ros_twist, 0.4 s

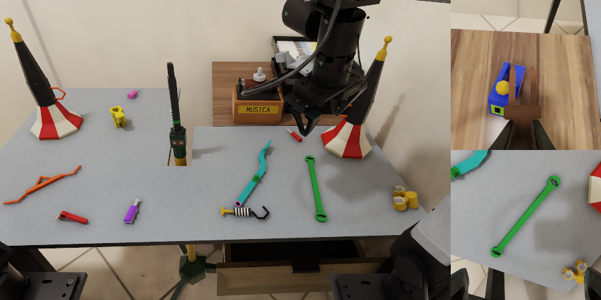R 256 -204 176, 12 -12 -99, 55 -82 16, 84. L 166 664 109, 66 0 -75, 6 -100 5, 13. Camera -166 -14 465, 75 -2 -66, -1 -100 3

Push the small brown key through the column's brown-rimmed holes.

right_twist: {linear: {x: -0.017, y: -0.079, z: -0.040}, angular: {x: -0.20, y: 0.23, z: 0.23}}
right_gripper: {position: 0.083}
left_twist: {linear: {x: 0.005, y: -0.103, z: 0.049}, angular: {x: 0.01, y: 0.07, z: -0.03}}
left_gripper: {position: 0.000}
